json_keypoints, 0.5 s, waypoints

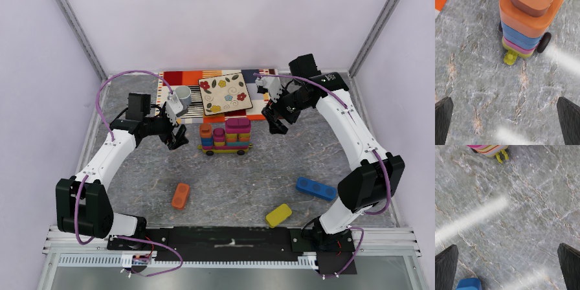R 328 -154 223, 25 50 -83, 88 -48 -3, 74. L 330 162 158, 41 -70 -58, -86 -51 0, 75. Camera -167 8 951, 49 3 -87, 1 -100 -3
{"right": {"points": [298.3, -214.3, 322.4, 286.6, -131.4, 224.5, 368.8, -176.3, 221.5]}, "left": {"points": [280.8, 245.7, 228.3, 289.4, 137.6, 158.3, 371.2, 185.6, 158.5]}}

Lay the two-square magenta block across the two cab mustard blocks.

{"right": {"points": [293.6, -217.0, 327.4, 287.4, -134.6, 228.6, 368.9, -181.9, 228.9]}, "left": {"points": [280.6, 245.7, 228.2, 289.6, 137.7, 158.3, 371.0, 185.6, 158.6]}}
